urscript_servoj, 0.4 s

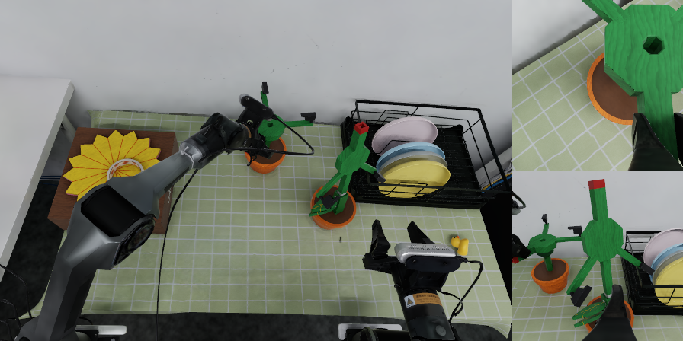R joints -2 13 -14 2 20 -2, 197 -304 327, 96 -2 -27, -2 -100 -1, 58. L joints -37 131 -109 -1 36 -2, 471 -59 184, 44 -33 -83, -61 -79 0, 20. Camera 5 -2 893, 47 -7 -88, -1 -100 8
servoj([-0.0383, 0.2224, -0.2366, 0.0279, 0.3505, -0.0287]) # right
rq_move(107) # right
servoj([-0.6451, 2.2883, -1.8948, -0.0093, 0.6321, -0.0417]) # left
rq_move(204) # left

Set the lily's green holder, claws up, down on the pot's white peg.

servoj([-0.6441, 2.2939, -1.8808, -0.0199, 0.6140, -0.0338]) # left
rq_move(242) # left
